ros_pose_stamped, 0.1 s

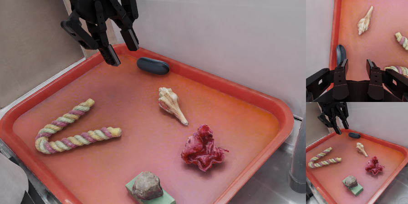R 296 67 80, 7 -21 -98, -98 -17 -3, 37. Camera 72 -393 362, 38 68 -62, 76 -61 -21
pose: {position: {x: 0.2961, y: 0.0665, z: 0.0799}, orientation: {x: 0.760, y: -0.641, z: 0.094, w: 0.060}}
gripper: {position: 0.0370}

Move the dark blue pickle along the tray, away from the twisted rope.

finished: true
